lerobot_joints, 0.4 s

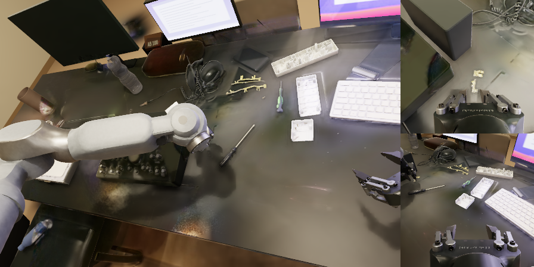R joints -37 -7 -35 125 69 -7 -4, 397 -255 157, 61 48 -64, 62 -79 0, 61. L joints -2 -53 71 -95 -140 -28 -81, 505 199 23, 32 34 -88, 72 -69 0, 28. Camera 146 -206 710, 44 48 -76, 23 -88 -41
{"right_j1.pos": -37.5, "right_j2.pos": -6.8, "right_j3.pos": -35.4, "right_j4.pos": 124.9, "right_j5.pos": 68.5, "right_j6.pos": -7.5, "right_j7.pos": -4.0, "right_grip.pos": 60, "left_j1.pos": -2.4, "left_j2.pos": -53.1, "left_j3.pos": 71.0, "left_j4.pos": -95.5, "left_j5.pos": -140.1, "left_j6.pos": -28.3, "left_j7.pos": -80.6, "left_grip.pos": 27}

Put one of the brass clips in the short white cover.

{"right_j1.pos": -37.5, "right_j2.pos": -6.8, "right_j3.pos": -35.4, "right_j4.pos": 124.9, "right_j5.pos": 68.5, "right_j6.pos": -7.5, "right_j7.pos": -4.0, "right_grip.pos": 60, "left_j1.pos": -3.7, "left_j2.pos": -53.5, "left_j3.pos": 73.5, "left_j4.pos": -94.0, "left_j5.pos": -141.7, "left_j6.pos": -28.6, "left_j7.pos": -78.3, "left_grip.pos": 27}
